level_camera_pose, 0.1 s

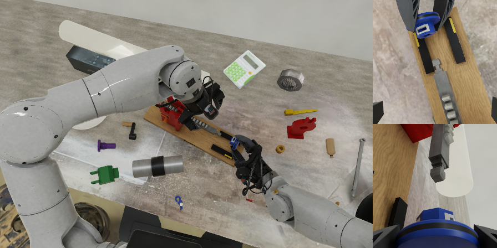R 182 867 290, -47 30 83, 16 -90 41, 56. L 66 730 332, 35 94 -2, -71 25 -66, 89. Camera 965, 0 92 39, 100 0 0
R545717323453530583516410541056 L516683333535594498429525434089

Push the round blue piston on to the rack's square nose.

R540716325447519583519408533015 L516682333535594498429525434090
